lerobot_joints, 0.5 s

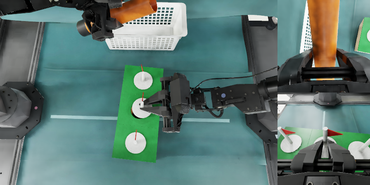R joints 2 2 46 -2 -23 1, -9 -2 143, -3 92 -40, 100 3 0, 7. L joints 30 -6 17 -1 39 29, 233 70 234, 31 -56 -77, -95 -13 -29, 46. Camera -129 4 690, 29 2 -96, 2 -100 -1
{"right_j1.pos": 1.8, "right_j2.pos": 1.6, "right_j3.pos": 45.5, "right_j4.pos": -1.6, "right_j5.pos": -23.4, "right_j6.pos": 1.4, "right_grip.pos": 10, "left_j1.pos": 30.2, "left_j2.pos": -5.6, "left_j3.pos": 16.7, "left_j4.pos": -0.9, "left_j5.pos": 39.2, "left_j6.pos": 29.0, "left_grip.pos": 68}

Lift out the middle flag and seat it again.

{"right_j1.pos": 2.1, "right_j2.pos": 3.6, "right_j3.pos": 44.8, "right_j4.pos": -1.1, "right_j5.pos": -25.7, "right_j6.pos": 0.7, "right_grip.pos": 0, "left_j1.pos": 35.3, "left_j2.pos": 7.2, "left_j3.pos": 0.9, "left_j4.pos": -0.3, "left_j5.pos": 53.9, "left_j6.pos": 34.5, "left_grip.pos": 0}
